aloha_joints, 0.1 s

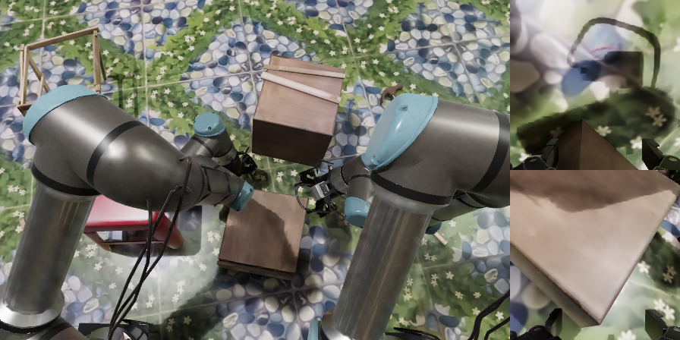R joints 76 -39 126 -164 -61 42, 453 -155 54, -6 52 -85, 87 44 21, 88. L joints 57 -36 107 -157 -110 107, 487 43 51, -24 -25 -94, 65 -76 3, 87. Camera 124 -25 1156, 36 2 -93, 3 -100 -1
[0.992, -0.637, 1.870, -2.734, -1.919, 1.871, 1.00, 1.321, -0.688, 2.194, -2.859, -1.062, 0.741, 1.00]

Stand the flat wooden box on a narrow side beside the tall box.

[0.987, -0.629, 1.867, -2.739, -1.919, 1.865, 1.00, 1.327, -0.682, 2.191, -2.867, -1.060, 0.747, 1.00]
